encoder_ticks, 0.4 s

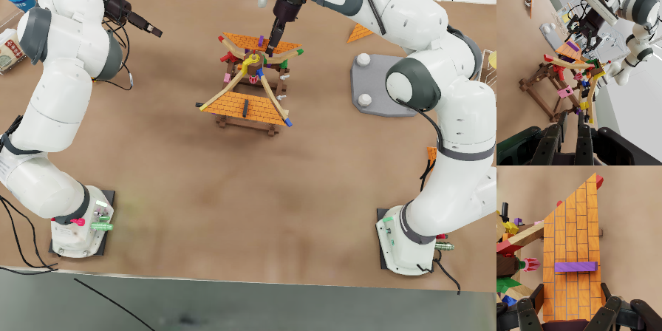R joints 26 41 9 -71 19 104 -51, 535 -52 209, -32 30 -90, 92 -12 -37, 75. L joints -38 53 58 -95 -90 52 82, 542 318 239, -38 -90 -22, -49 0 87, 18. Camera -262 -6 1205, 35 0 -94, 5 -100 2
2347,2510,2155,1236,2268,3233,1463,75,1616,2646,2705,965,1028,2640,2979,18

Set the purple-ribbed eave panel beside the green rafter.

2349,2516,2153,1244,2274,3231,1459,36,1616,2646,2705,965,1028,2640,2979,18
